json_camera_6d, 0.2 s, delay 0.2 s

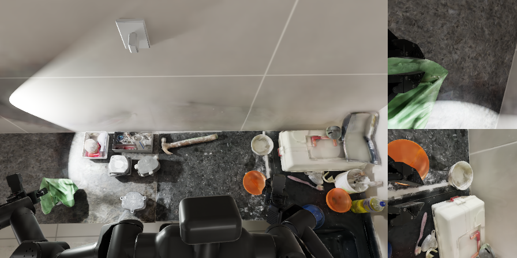R 375 246 1266, 26 -29 92, 96 13 -23, 35. L -748 308 1337, -13 -2 99, 94 -30 12, 25. Camera 1434, -1 -36 -93
{"right": {"position": [0.375, 0.246, 1.266], "rotation": [0.051, -0.948, -0.315, 0.964, 0.130, -0.233], "gripper": 0.035}, "left": {"position": [-0.748, 0.308, 1.337], "rotation": [-0.299, -0.952, -0.063, 0.945, -0.305, 0.119], "gripper": 0.025}}

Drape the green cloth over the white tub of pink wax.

{"right": {"position": [0.375, 0.246, 1.266], "rotation": [0.051, -0.948, -0.315, 0.963, 0.130, -0.235], "gripper": 0.036}, "left": {"position": [-0.732, 0.289, 1.291], "rotation": [-0.268, -0.956, -0.117, 0.944, -0.285, 0.168], "gripper": 0.053}}
